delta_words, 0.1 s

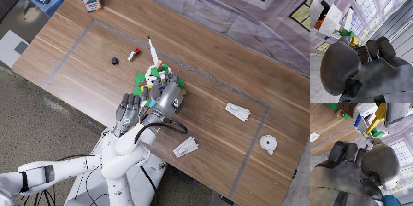R 29 670 248, -20 65 73, -97 0 -26, 12, tips -32 -156 234, -32 -174 235, -13 -152 139, 9 -147 136, 26 -157 126. L -35 706 219, 33 -1 94, 0 -100 -1, 15, tips -33 146 235, -33 170 235, -12 143 142, 9 141 144, 23 151 131. Camera 956, 0 97 23, 100 0 0

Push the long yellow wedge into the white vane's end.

R right 0 tipaway 0 close 12 L right 4 up 1 away 2 tipaway 0 close 15i500500500m500500500
